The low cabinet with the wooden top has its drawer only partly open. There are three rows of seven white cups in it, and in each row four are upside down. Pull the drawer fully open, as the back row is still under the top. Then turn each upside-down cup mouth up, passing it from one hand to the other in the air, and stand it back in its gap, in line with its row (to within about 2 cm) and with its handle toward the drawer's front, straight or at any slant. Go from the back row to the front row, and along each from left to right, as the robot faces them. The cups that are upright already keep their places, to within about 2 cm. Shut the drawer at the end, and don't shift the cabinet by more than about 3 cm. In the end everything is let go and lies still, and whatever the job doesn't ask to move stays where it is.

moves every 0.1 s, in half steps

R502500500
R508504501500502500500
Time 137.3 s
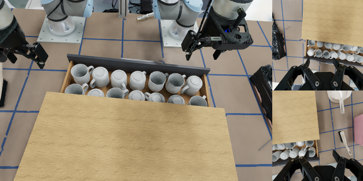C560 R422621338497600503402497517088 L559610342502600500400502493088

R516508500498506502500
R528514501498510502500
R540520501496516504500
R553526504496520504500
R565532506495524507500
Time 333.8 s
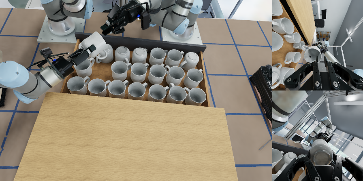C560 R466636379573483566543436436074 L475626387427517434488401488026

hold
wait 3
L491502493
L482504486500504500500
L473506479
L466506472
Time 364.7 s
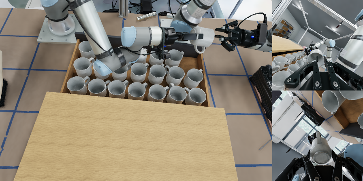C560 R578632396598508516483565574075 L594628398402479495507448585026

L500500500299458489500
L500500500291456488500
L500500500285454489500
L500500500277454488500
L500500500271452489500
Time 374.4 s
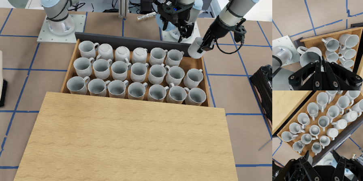C560 R548636396500600500433500574087 L585654393480598500475495403008

R494500501 L504506498504470467492
R494500501 L506506497504468465492
R494500501 L504504498503474471492
R494500501 L504506496501478476492
R494500499 L504506496500482482492
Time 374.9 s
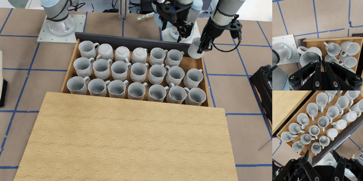C560 R547636396500600500433500574087 L585655393495600500489500401008

R496500498 L502506496501488488492
R494500499 L502506496499492492492
R494500501 L502506496499496494492
R494500501 L502506496
L502504498
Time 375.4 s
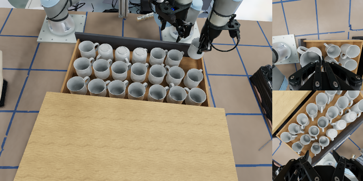C560 R546636396500600500433500574087 L585655393500600500493500400008

L502504498
hold
hold
hold
hold
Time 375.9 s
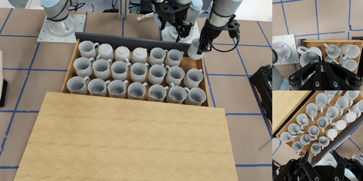C560 R546636396500600500433500574087 L586656393500600500493500400008

hold
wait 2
R494508503 L500506502508496501492
R487518506 L502512504516492500492
R479526509 L502518504516492500492
R473530509 L502522502512494499492
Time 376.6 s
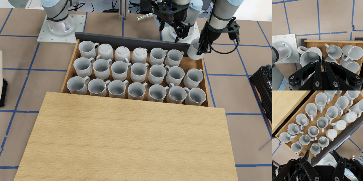C560 R544638396500600500433500574087 L586657393500600505495505400008

R471534511 L502526500508496499492
R469534512 L502528500
R467536512 L502530500
R467536512 L500530500
R467536512 L500530500
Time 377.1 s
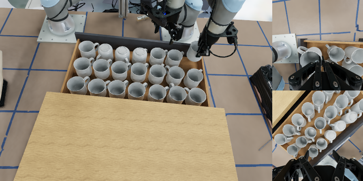C560 R540643398500600500433500574087 L586662393500600507497507400008

R467536512 L500530500
R467536512 L500530500
R469536512 L500530500
R469536512 L500530500
R469534512 L500530500
